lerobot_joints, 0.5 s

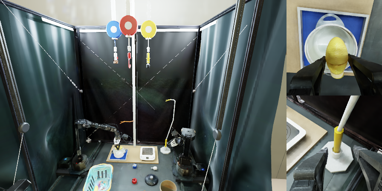R joints -103 -20 70 -80 -47 44, 286 -368 137, 68 59 -44, 66 -75 2, 47. L joints 32 2 25 -5 54 25, 192 160 106, 3 -15 -99, -99 -17 -1, 38. Camera -999 -168 1026, 96 6 -28, 6 -100 1
{"right_j1.pos": -103.2, "right_j2.pos": -20.2, "right_j3.pos": 70.4, "right_j4.pos": -79.6, "right_j5.pos": -47.4, "right_j6.pos": 44.0, "right_grip.pos": 78, "left_j1.pos": 32.5, "left_j2.pos": 1.5, "left_j3.pos": 24.8, "left_j4.pos": -4.8, "left_j5.pos": 53.8, "left_j6.pos": 25.0, "left_grip.pos": 63}

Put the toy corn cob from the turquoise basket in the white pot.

{"right_j1.pos": -103.2, "right_j2.pos": -20.2, "right_j3.pos": 70.4, "right_j4.pos": -79.6, "right_j5.pos": -47.4, "right_j6.pos": 44.0, "right_grip.pos": 79, "left_j1.pos": 32.7, "left_j2.pos": 5.3, "left_j3.pos": 28.7, "left_j4.pos": -5.4, "left_j5.pos": 46.0, "left_j6.pos": 26.0, "left_grip.pos": 54}
